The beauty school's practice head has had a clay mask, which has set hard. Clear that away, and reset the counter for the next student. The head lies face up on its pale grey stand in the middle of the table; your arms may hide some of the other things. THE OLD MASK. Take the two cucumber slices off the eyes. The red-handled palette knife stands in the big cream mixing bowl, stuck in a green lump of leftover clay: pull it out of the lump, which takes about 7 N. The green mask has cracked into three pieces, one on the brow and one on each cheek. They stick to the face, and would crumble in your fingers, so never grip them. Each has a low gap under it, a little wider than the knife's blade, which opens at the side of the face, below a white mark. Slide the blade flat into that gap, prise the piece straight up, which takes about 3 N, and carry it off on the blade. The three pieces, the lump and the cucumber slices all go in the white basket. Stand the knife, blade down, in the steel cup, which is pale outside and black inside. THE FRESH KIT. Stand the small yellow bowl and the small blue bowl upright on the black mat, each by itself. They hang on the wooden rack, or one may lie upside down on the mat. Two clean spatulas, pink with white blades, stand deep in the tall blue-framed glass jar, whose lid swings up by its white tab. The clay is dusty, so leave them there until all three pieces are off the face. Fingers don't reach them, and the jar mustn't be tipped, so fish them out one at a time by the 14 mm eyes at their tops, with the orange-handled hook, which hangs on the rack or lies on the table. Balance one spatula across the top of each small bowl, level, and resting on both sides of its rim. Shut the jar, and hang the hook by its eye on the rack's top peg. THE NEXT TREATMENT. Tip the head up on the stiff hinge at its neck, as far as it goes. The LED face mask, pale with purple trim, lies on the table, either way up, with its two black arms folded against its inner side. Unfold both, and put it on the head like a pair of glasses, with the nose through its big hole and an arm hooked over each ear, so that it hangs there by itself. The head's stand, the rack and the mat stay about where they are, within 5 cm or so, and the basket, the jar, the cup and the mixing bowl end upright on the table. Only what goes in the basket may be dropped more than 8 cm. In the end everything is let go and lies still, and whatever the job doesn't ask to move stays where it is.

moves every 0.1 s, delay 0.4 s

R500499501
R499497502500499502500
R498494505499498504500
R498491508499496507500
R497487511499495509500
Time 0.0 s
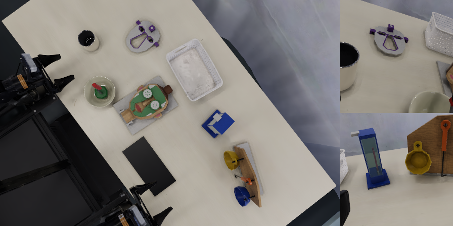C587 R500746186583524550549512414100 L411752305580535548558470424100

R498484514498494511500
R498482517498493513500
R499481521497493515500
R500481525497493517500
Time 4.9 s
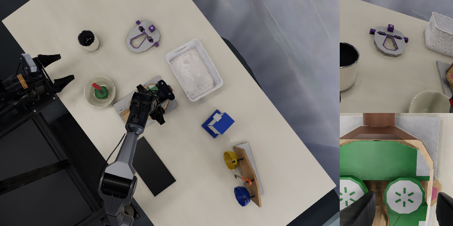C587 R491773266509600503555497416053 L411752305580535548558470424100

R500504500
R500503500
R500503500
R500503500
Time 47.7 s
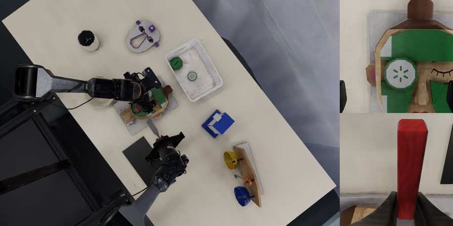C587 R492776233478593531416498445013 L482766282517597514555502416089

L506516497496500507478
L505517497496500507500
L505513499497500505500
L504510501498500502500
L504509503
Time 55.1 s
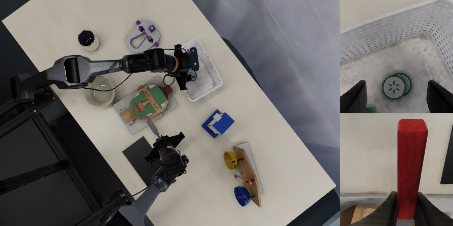C587 R492776233478593531416498445013 L528766303555583508513501401052

L494498498500501499500
L489495495500502498500
L478490491500504495500
L472485488500505493500
L467483494502504491500
L466483502505501490500
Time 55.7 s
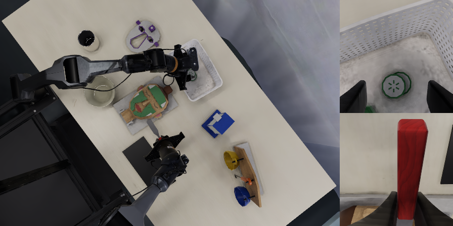C587 R492776233478593531416498445013 L527766302555583508513501401052

L467486515509497490500
L470488524512493490500
L470490525514494488500
L469492522514496486500
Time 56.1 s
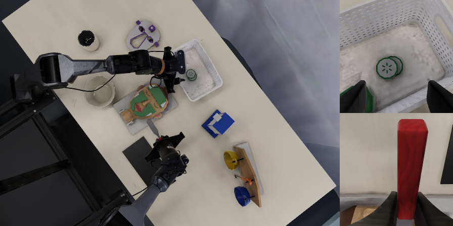C587 R492776233478593531416498445013 L515761299562579506508501400052

L467495504510503486500
L467497488505509486500
L467499478502513488500
L466499475500513489500
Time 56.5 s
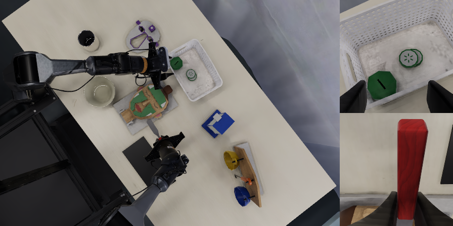C587 R492776233478593531416498445013 L505757307570569520516513402052

L468501473498512491500
L469503471496512493500
L471506468494512496500
L471508466493513499500
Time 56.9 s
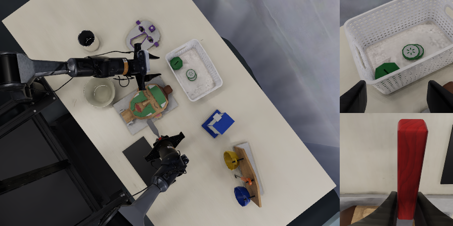C587 R492776233478593531416498445013 L495756303579559516509515402052

L470511466493513500500
L469513467493513500500
L467516469493512500500
L467517470494512500500
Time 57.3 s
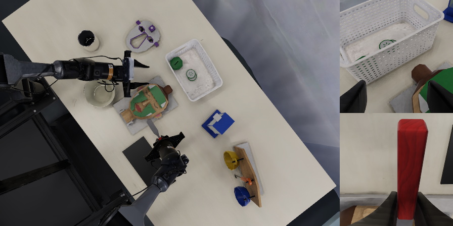C587 R492776233478593531416498445013 L485757294584553503498510401052

L466518473495511499500
L468518476496510498500
L476513483498507498500
L480511488498505497500
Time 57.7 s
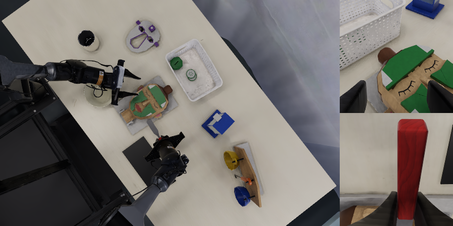C587 R492776233478593531416498445013 L474762283584553487483502401052

L482512491499503497500
L481513492499503498500
L483513493499502499500
L486511494499502499500
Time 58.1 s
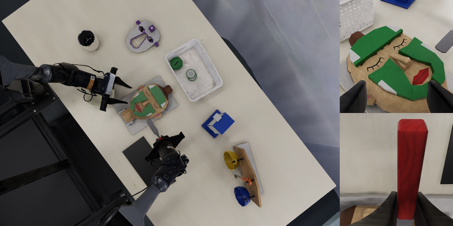C587 R492776233478593531416498445013 L466765277584550477474499403052

L488510495
L489509496500502499500
L489509496
L488509495
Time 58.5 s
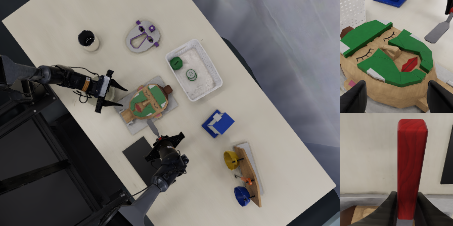C587 R492776233478593531416498445013 L462768275585547475472499404052

L488509495499502500500
L490508496
L492507496
L493505497
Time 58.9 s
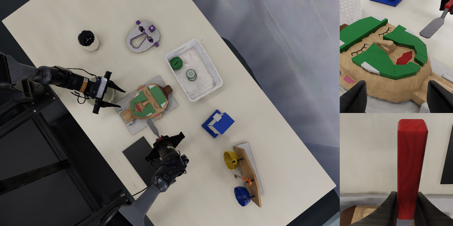C587 R492776233478593531416498445013 L459769274585545474471500404052

L494505497
L494505497
L494505497
L495504498
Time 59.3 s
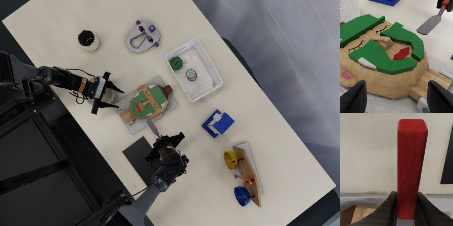C587 R492776233478593531416498445013 L458770274585544473470500405052

L497503498
L498501499
hold
hold
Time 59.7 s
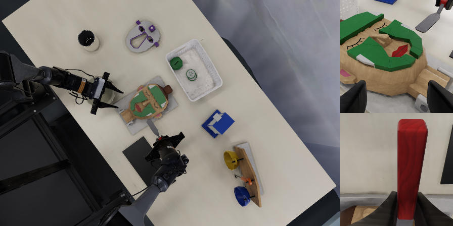C587 R492776233478593531416498445013 L458771274585545473470500405052

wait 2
R501500503
R502499506
R503499507
R503498507
R503499507
R501499506500501501490
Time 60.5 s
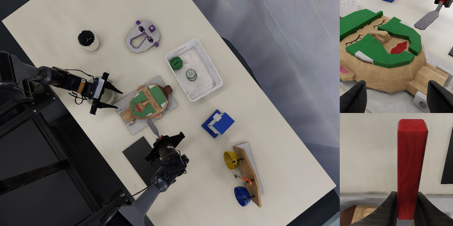C587 R492776234478592531416499445013 L457771273585545473470499405052

R500500503
R498500501
hold
hold
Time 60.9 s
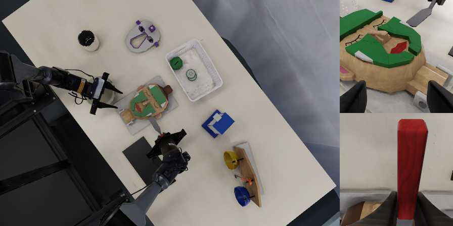C587 R494776237479592532416500446013 L457771273585545473470499405052

hold
hold
hold
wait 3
R499500501
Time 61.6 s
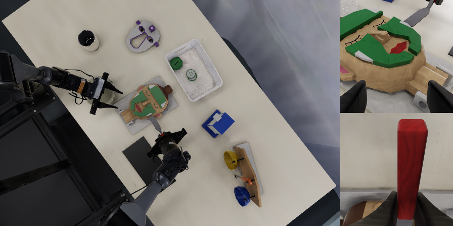C587 R494776237479592532416500446013 L457771273585545473470499405052

R497500502
R497500503
R497500504
R497500506
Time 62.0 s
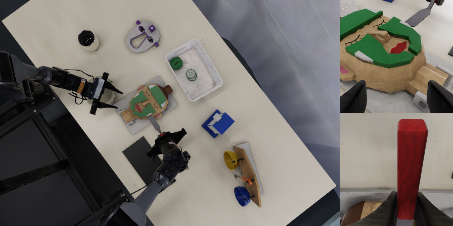C587 R493776237479592532416499446013 L457771273585545473470499405052

R497500507
R497501508
R497501508
R498501507
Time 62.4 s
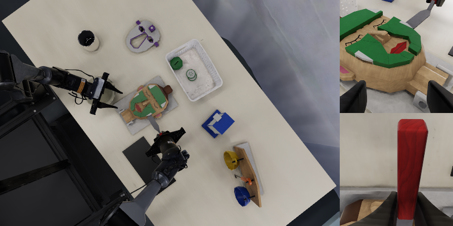C587 R492776238478592531416498445013 L457771273585545473469499405052

R498501507
R498501508
R499501507
R498501507
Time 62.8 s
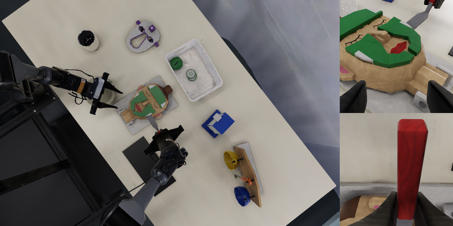C587 R490776240478592531416498445013 L457771273585545473469499405052

R498501508
R498501507
R499501507
R498501507
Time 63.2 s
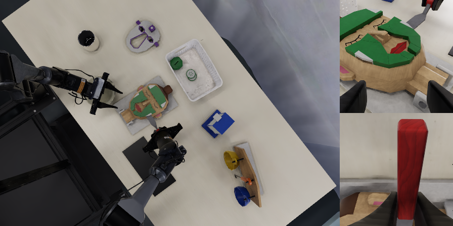C587 R489776242478592531416498445013 L457771273585545473469499405052

R499501506
R500501504
R501501503
R502501502
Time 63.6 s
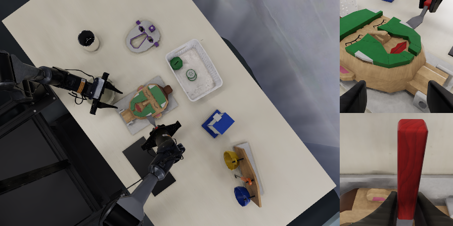C587 R488776244477592531416498445013 L457771273585545473469499405052

R502501502
R502501501
R502501501
hold
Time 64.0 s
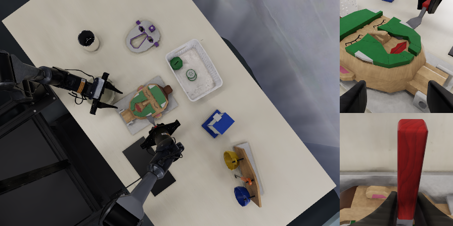C587 R487776245478592531416498446013 L457771273585545473469499405052

R501498500
R501495500
R501493500
R501491500
R501489500
R500487500
R504481502
R507475505
R512470507503501499490
R516468507503502498490
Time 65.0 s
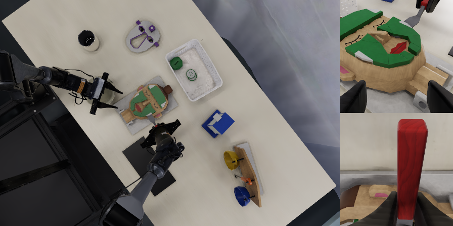C587 R488775245478593531416498446013 L457771273585545473469499405052

R520472508502503498490
R524474510502504498490
R529482514503505498490
R533491516502506498490
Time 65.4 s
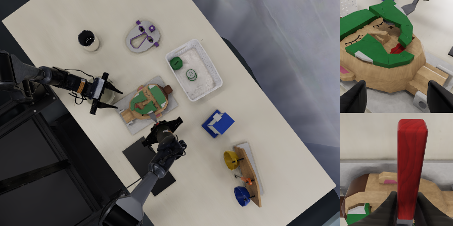C587 R491768249479592533415500447013 L457771273585545473469499405052

R536496517502506498490
R536498517502507498490
R537497517503507498490
R537497517503507498490
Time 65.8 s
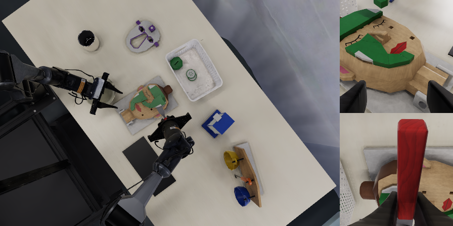C587 R500762254484591538413505451013 L457771273585545473469499405052

R538497518504506497490
R538497518503506497490
R538496518503507497490
R538496518503507497490
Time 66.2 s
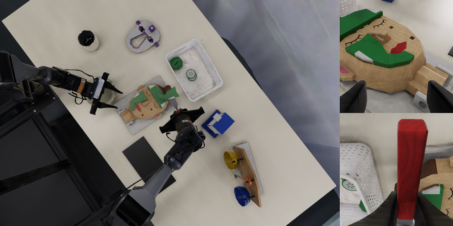C587 R510763261488590541410508457013 L457771273585545473469499405052

R537496517503507497490
R537496517503507497490
R536494516502505495490
R534493515500503492490
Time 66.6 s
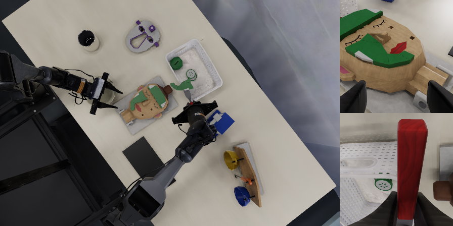C587 R524763270496589546407514465013 L457771273585545473469499405052

R524490509496497487490
R515488504493493484490
R507486501490490481490
R504485501490489480490
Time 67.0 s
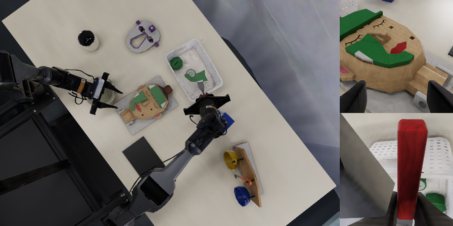C587 R535763277503587549407520470013 L457771273585545473469499405052

R504485501489488479490
R504484501489488479490
R507482499489489479490
R507482499489489479490
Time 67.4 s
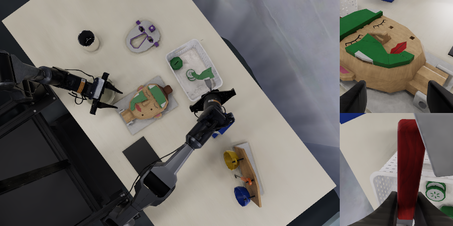C587 R540761278516589542414534461013 L457771273585545473469499405052

R506482500489488479490
R505482501490488478490
R503481502490488478490
R502479504491488477490
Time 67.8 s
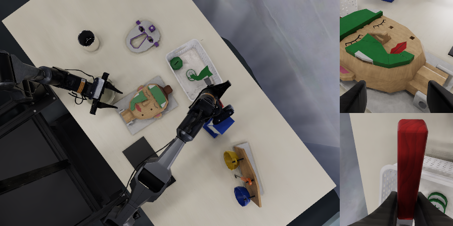C587 R541759279528589535427544448013 L457771273585545473469499405052

R500479504491488477490
R499479505491488477490
R498479505491488478490
R498479505491488478490
